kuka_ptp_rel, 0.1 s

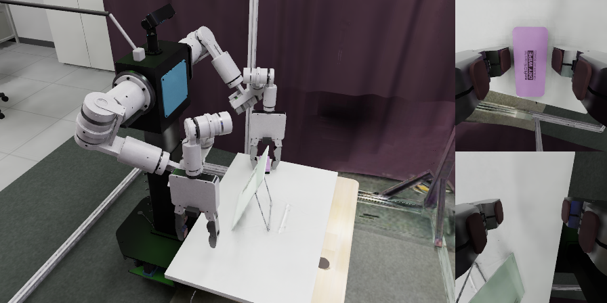R joints 152 -108 -63 -99 122 -141 -142, 361 -437 105, 1 0 -100, -100 -1 -1, 101. L joints -127 -92 144 -109 -38 124 -1, 435 172 19, 1 -7 -100, -96 -27 1, 72. Camera 787 -1302 1131, -28 78 -56, 94 34 0

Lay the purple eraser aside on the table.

L: PTP_REL {A1 -0.96, A2 -0.67, A3 -0.86, A4 -0.18, A5 -0.98, A6 1.58, A7 -0.51}
L: GRIP(101.1)
